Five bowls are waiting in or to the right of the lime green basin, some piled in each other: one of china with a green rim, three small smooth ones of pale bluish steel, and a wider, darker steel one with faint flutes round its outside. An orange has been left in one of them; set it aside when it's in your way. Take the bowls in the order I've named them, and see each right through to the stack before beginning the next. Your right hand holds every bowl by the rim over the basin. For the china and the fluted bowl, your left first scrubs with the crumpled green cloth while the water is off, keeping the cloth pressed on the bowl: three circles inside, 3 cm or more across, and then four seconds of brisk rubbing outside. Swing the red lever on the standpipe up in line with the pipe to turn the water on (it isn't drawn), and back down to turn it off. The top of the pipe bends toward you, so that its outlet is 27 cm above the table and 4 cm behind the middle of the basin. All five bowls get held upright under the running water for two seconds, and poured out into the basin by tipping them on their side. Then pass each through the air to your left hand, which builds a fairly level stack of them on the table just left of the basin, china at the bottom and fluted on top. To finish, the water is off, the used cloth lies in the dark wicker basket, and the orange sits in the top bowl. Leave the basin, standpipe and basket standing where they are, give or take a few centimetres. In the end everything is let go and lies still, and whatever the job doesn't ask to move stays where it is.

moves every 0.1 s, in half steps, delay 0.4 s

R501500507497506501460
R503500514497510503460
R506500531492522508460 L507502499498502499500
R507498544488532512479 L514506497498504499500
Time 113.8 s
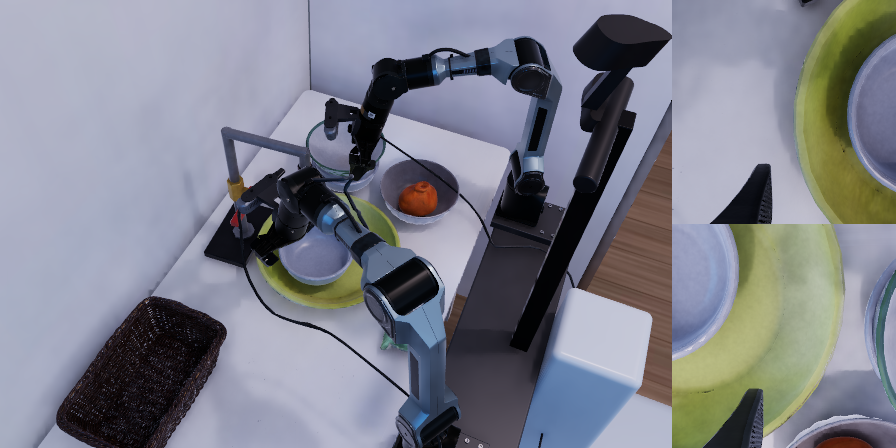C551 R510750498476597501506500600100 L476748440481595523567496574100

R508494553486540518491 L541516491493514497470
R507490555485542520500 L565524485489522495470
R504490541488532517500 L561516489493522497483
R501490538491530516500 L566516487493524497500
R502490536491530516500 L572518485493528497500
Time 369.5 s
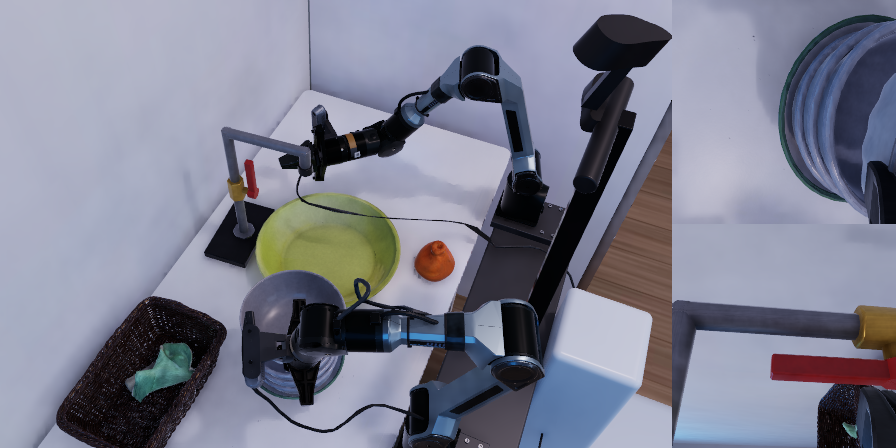C551 R471742489405500469498600507000 L483745377478593528490469595002

R492498503494498504500
R497498503
R496500505
R497500503
R497500503
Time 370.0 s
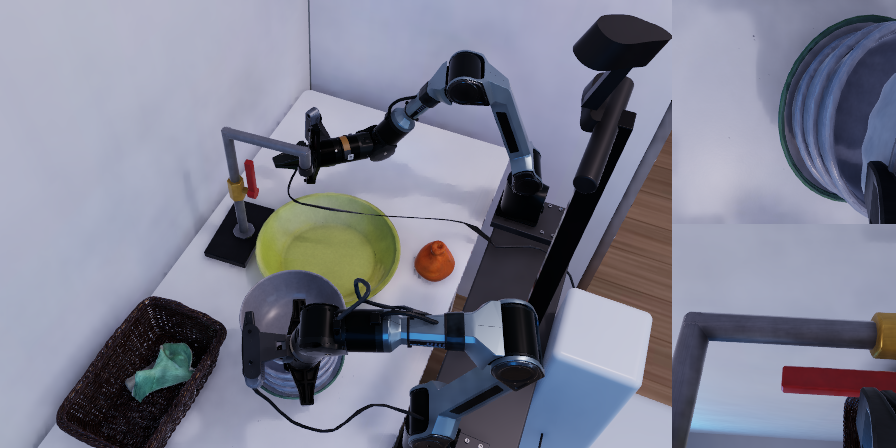C551 R468741489406492467491600500000 L483745377478593528490469595002

hold
hold
hold
hold
hold
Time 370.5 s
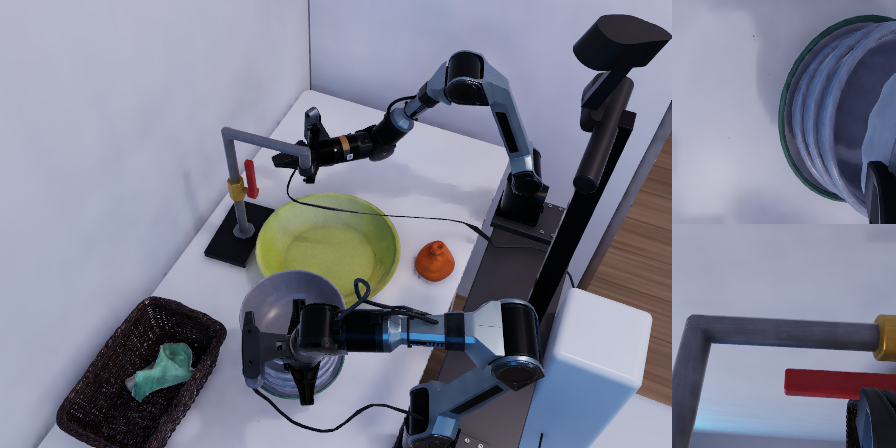C551 R468741489406491467491600499000 L483745377478593528490469595002

R490498498 L500510500
R479498493 L498522499
R456496481 L498538499
R441498470 L496548500
R438500456 L495544502
R444502448501500492500 L493536501
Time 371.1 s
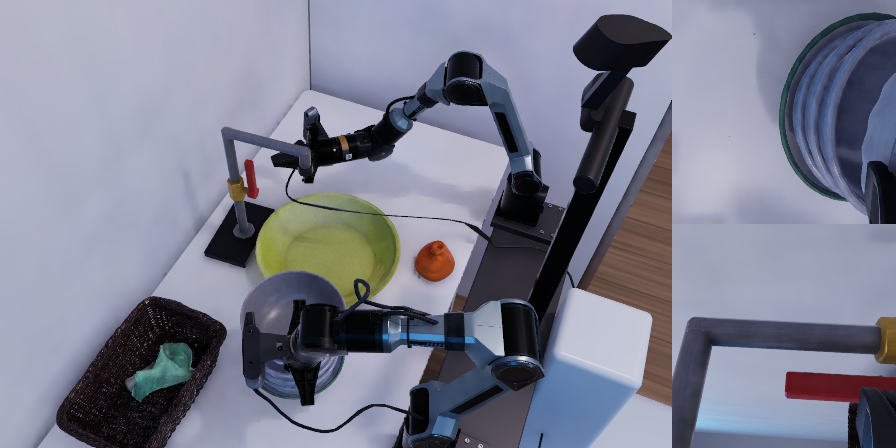C551 R467741489406490466490599499000 L483746377479594528489469595002

R455504442501502487500 L493522501
R463506439503502484500 L496514500
R468510436503502484500 L497506501
R474516424504498485500
R477528416506496485500 L498502499499504502520
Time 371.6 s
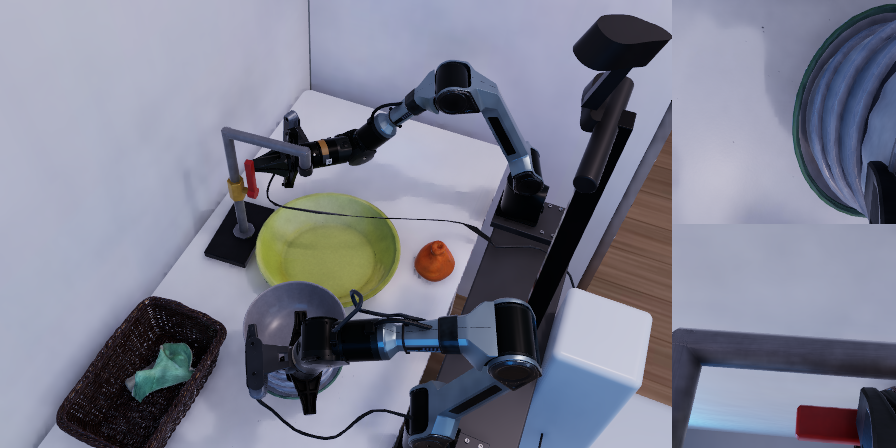C551 R456739483407490465490599500000 L483754377479594528489469594002

R479536417506496485500 L498502499499504502520
R482548425508496486500 L498500499499504502514
R485560433508496486500
R491570446506498485500 L501488494
R495574456507498483500 L499476491
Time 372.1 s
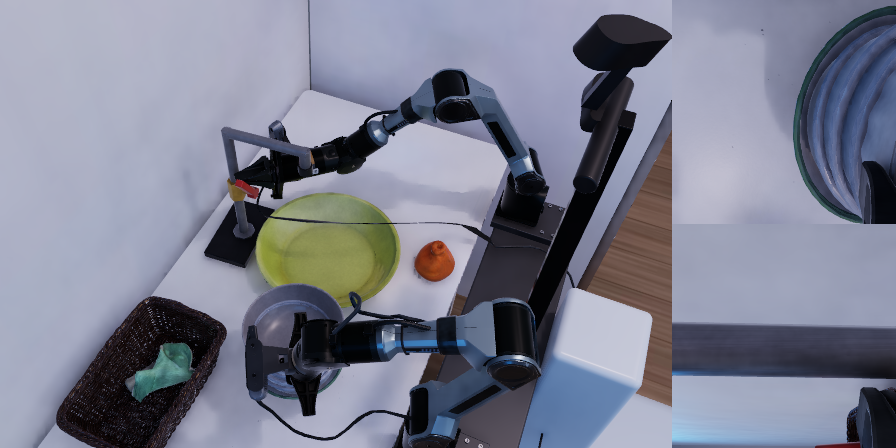C551 R449740474405498468498600501000 L483755377478593528489469594014

R498566469506500485500 L505454498500502500529
R502556481507500488500 L509436504500504500529
R503546488505500489500 L529444530501512498516
R503546488503500488500 L544460549499520497500
R503546488503500488500 L544478545497520497500
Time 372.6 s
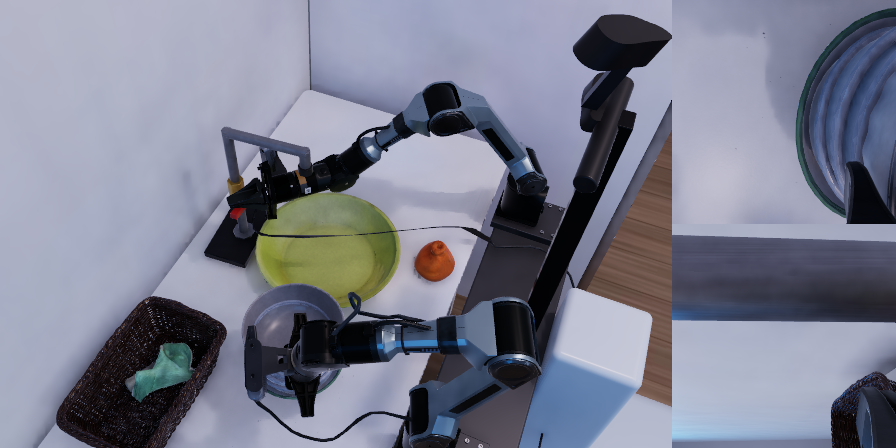C551 R446747465406502466501600503000 L482754377478593528490469595027

R503546488503500488500 L548492546494522498500
R505548489503500488500 L552502551494526498500
R505546489503500488500 L555506554494530498500
R504544491503500488500 L559512556495532496540
R504544491503498488500 L559514556494534498540
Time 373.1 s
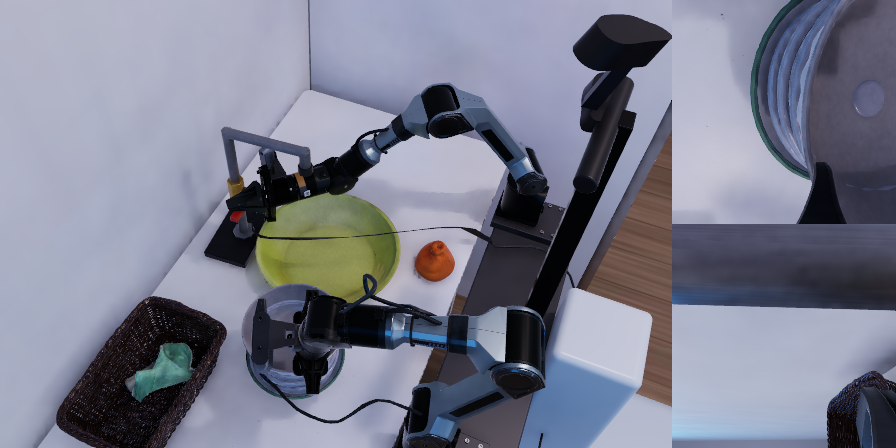C551 R446747464406502466501600504000 L488746385484594531500468595049

R503540493503498488500 L550512550494530498536
R503532497502500490500 L550514550492530499517
R502530501502500490500 L553516555491532496506
R502526501501500492500 L549516549491528496500
R504526502501500492500 L548516551491528496500
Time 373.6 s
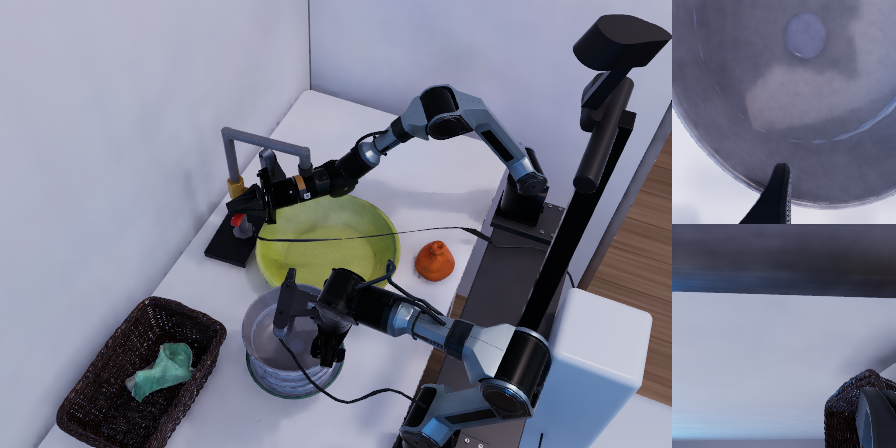C551 R446748463406503466501600504000 L500748397494595532522470593094

R504526502501500492500 L550514556490528498500
R502526501501500492500 L547512557491528501500
R502526501501500492500 L548512562491528501500
R504526502501500492500 L549512564490526502500
R503526503501500492500 L551512568492526503500
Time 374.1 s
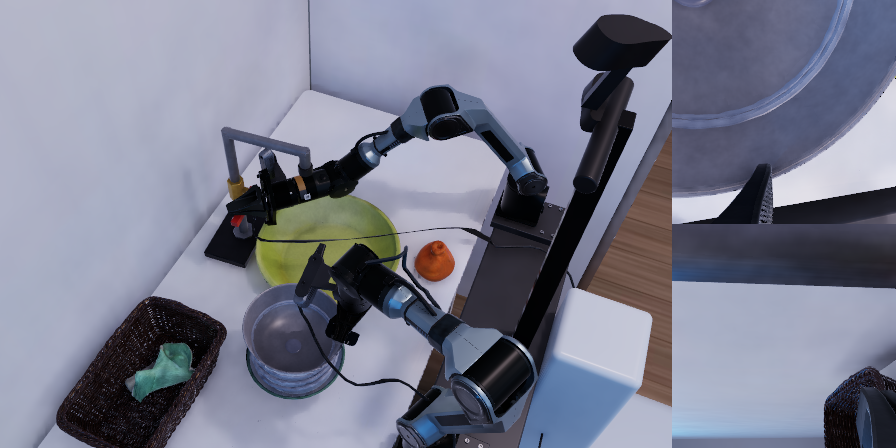C551 R446748463406503466501600504000 L510752407503596527539474588099

R501526503501500492500 L534506547494518504500
R505524504501500492500 L534506547496516505500
R507520505501500492500 L539508551496516505500
R508516506501502492500 L549512563495518507500
R508516506501502492500 L536508548498514506500
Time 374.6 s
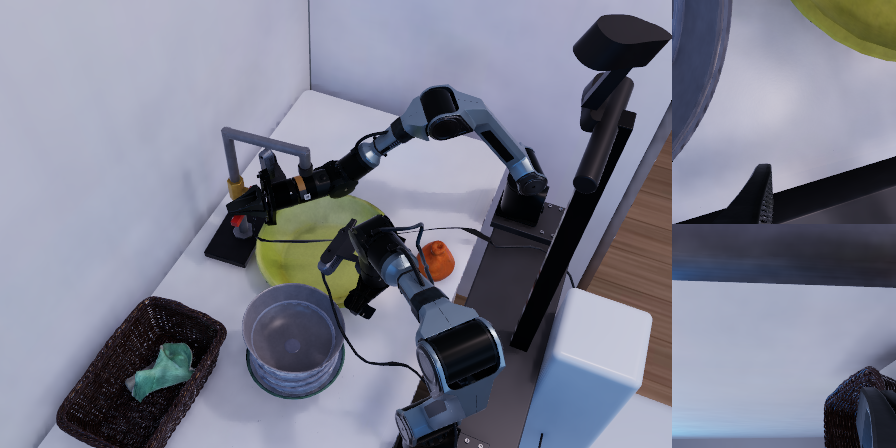C551 R446749463406503466501600504000 L521755419510598519555478581099

R518506514501502492500 L537506551498512506500
R527494523501502492500 L541508557499512506500
R533482529501502494500 L550510567499514508500
R524478525 L537506551499510506500
R528470542 L537506551501508507500
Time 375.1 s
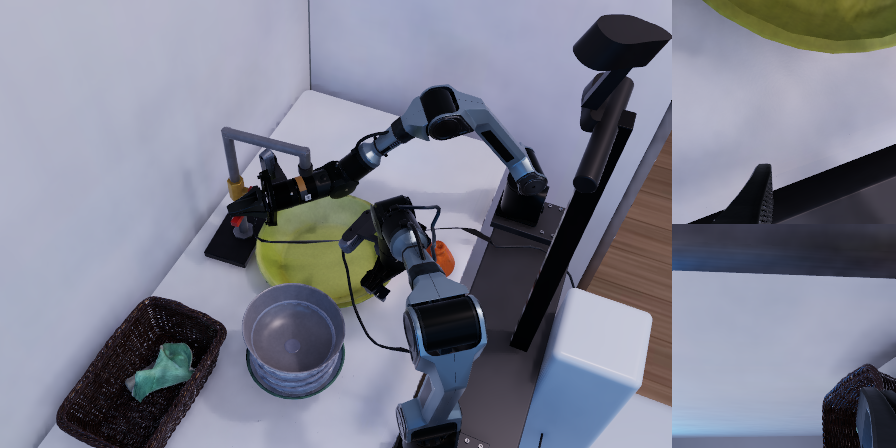C551 R447749462406504465502600505000 L530759430510598514564482574099

R536462559 L542508555504506506500
R544456571 L552510566504508506500
R534454558499502508500 L539506551504506506500
R538452558498500510540 L538506549504504506500
R548452562499500513540 L539506551506504507500
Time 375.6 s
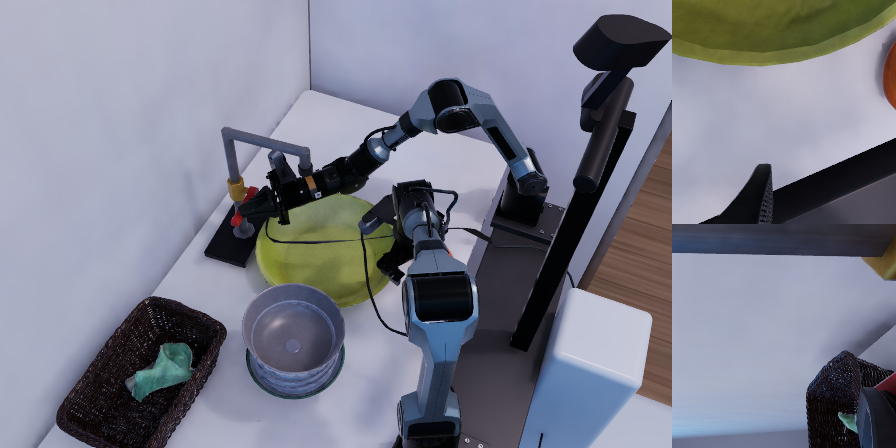C551 R453751464407511465509599506000 L539761439509599512570485570099

R557450575499500513540 L546508559506504507500
R541442557498500514529 L533504545507504505500
R544432549497498518515 L523500532505502504500
R553432549497498518506 L516498524
R568432555498498519500 L517498527505500504500
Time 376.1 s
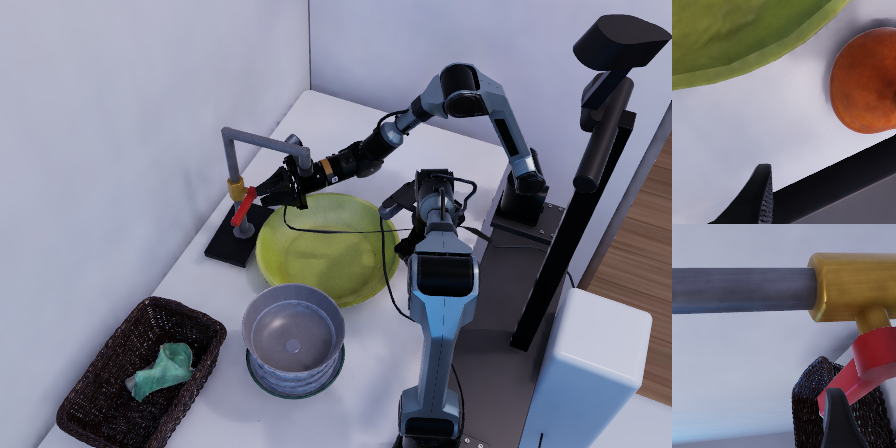C551 R463753478407516467514599506045 L549765451507599513573486567099

R551436544499498517500 L514496519
R547436538499498517500 L508496512
R545438532499498517500 L503492508
R545440532499498517500 L501492507
R539442530499498517500 L499492506
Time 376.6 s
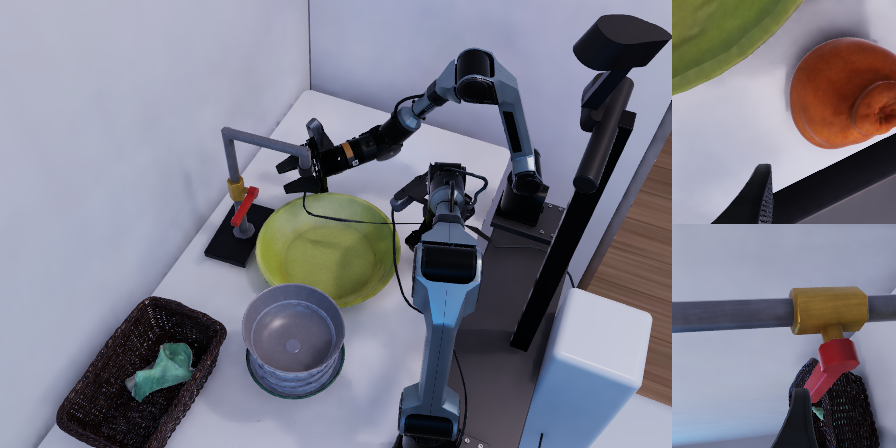C551 R472751487407515467514599505060 L553766456506599514573486567099

R532444522499498517500 L499492506
R525444517499498517500 L500494504
R522446514499498517500 L501496503
R520446513499498517500
R519446512500498515500
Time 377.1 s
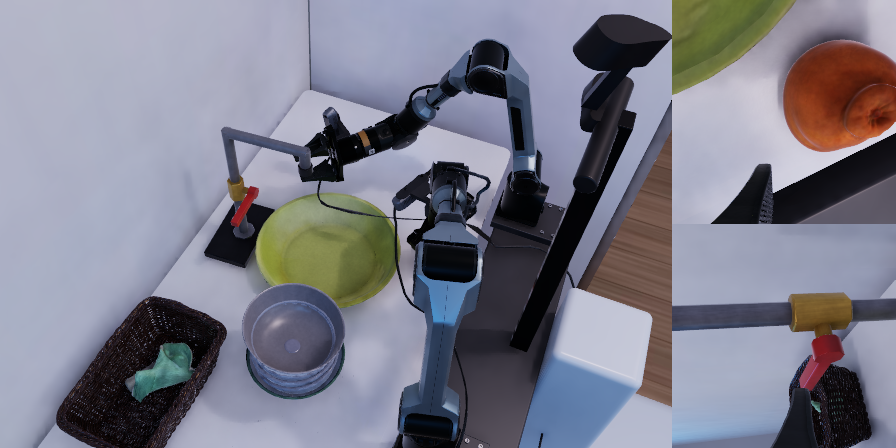C551 R480750493407514467513599505060 L553766457506599515573486567099

R519446512500498515500
R519448512500498515500
R518450510500498515500
R513450506500498515500
R507450503500498515500
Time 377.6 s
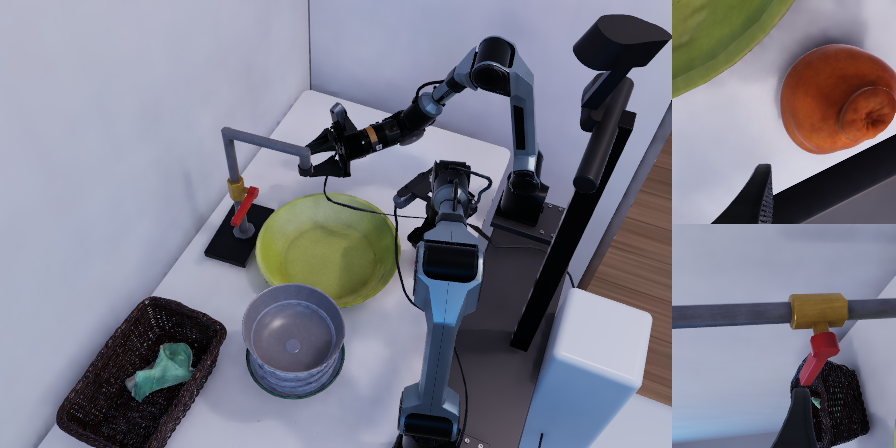C551 R484749496407514467513599505060 L553766457505599516574486566099

R506450502499498517500
R504450502499498517500
R504450502500498515500
R504460502501500513500
R502474501501500509500
